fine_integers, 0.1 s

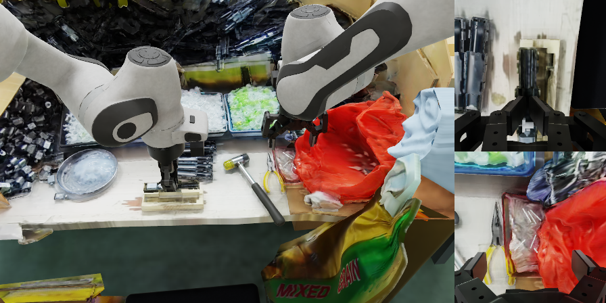R 495 -205 85, 0 -1 -100, 0 -100 1, 85. L 427 77 63, 2 1 -100, -100 4 -2, 12. Camera -124 -13 727, 69 -4 -72, -8 -100 -2
49485,-20523,8528,31322,12,14,8490,42691,7729,6253,-21614,22515,-97,1213

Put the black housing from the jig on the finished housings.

49502,-20506,8521,31322,0,11,8490,46333,6176,7026,-21474,22972,44,1252
